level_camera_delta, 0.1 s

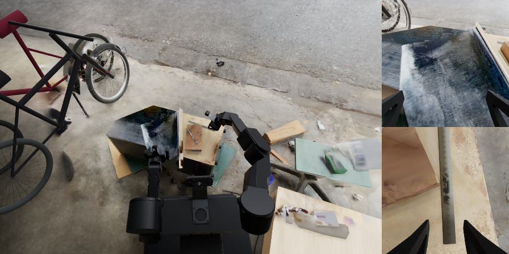R 130 1172 733, -45 86 24, 45 -1 89, 40. L -211 1146 547, -2 34 94, 100 0 2, 99. Camera 1225, 0 85 52, 100 1 0

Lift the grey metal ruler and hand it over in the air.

R501502500500500500502 L500500500500500500499
